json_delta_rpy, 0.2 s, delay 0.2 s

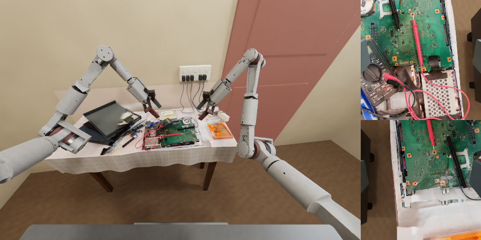R 610 -92 203, 0 52 -85, 100 0 0, 78. L 625 109 204, 0 -53 -85, -100 0 0, 78. Base. Head 0 39. Camera 110 0 579, 77 0 -64, 0 -100 0

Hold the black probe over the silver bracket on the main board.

{"base": {"forward": 10.2, "left": 0.4, "turn_left": 0.0}}
